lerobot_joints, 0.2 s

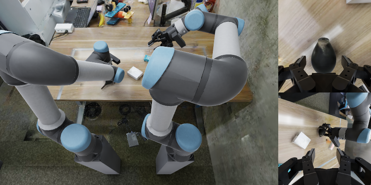R joints -202 -89 103 -76 -47 142, 477 -110 290, -7 77 -64, -6 64 77, 48. L joints -207 -78 128 -140 -90 14, 450 172 31, -1 0 -100, -65 -76 0, 78. Camera -198 -48 918, 52 2 -86, 0 -100 -2
{"right_j1.pos": -201.6, "right_j2.pos": -88.7, "right_j3.pos": 102.8, "right_j4.pos": -76.0, "right_j5.pos": -46.7, "right_j6.pos": 142.1, "right_grip.pos": 56, "left_j1.pos": -206.8, "left_j2.pos": -78.1, "left_j3.pos": 128.4, "left_j4.pos": -140.0, "left_j5.pos": -90.1, "left_j6.pos": 13.9, "left_grip.pos": 92}

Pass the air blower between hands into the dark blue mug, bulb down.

{"right_j1.pos": -201.6, "right_j2.pos": -88.7, "right_j3.pos": 102.8, "right_j4.pos": -76.0, "right_j5.pos": -46.7, "right_j6.pos": 142.1, "right_grip.pos": 56, "left_j1.pos": -206.8, "left_j2.pos": -77.7, "left_j3.pos": 128.6, "left_j4.pos": -140.6, "left_j5.pos": -90.1, "left_j6.pos": 13.8, "left_grip.pos": 92}
